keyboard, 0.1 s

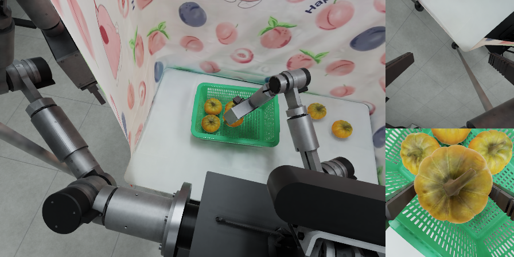R 162 776 430, -20 96 21, 82 5 56, 76. L -253 469 349, 4 100 0, 54 -2 -84, 92. Camera 890, 0 90 44, 100 0 0

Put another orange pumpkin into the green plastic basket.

R> f6 w1 x17
